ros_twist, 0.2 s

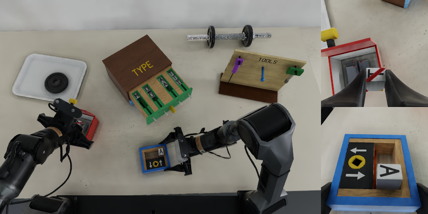R 162 -31 20, -14 81 -57, 99 16 0, 88. L 235 239 168, 51 -13 -85, -48 -86 -16, 22. Camera -1 -4 865, 38 -2 -92, -3 -100 1

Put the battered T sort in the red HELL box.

right_twist: {linear: {x: 0.000, y: 0.000, z: 0.000}, angular: {x: 0.00, y: 0.00, z: 0.00}}
right_gripper: {position: 0.076}
left_twist: {linear: {x: 0.041, y: 0.070, z: -0.116}, angular: {x: -0.19, y: 0.33, z: 0.45}}
left_gripper: {position: 0.012}
